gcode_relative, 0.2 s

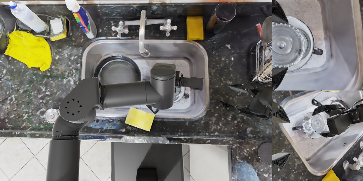R 370 -313 282, 35 54 -76, 84 -54 1, 67. L 411 -122 131, -3 -19 -98, -99 13 1, 94. Camera 291 -3 1017, 13 6 -99, 0 -100 -6

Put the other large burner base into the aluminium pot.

T1 G91 G1 X0.0 Y0.0 Z0.0 A0.0 B0.0 C0.0 S67.9
T2 G91 G1 X0.4 Y-0.3 Z-0.4 A0.0 B0.0 C0.0 S52.7
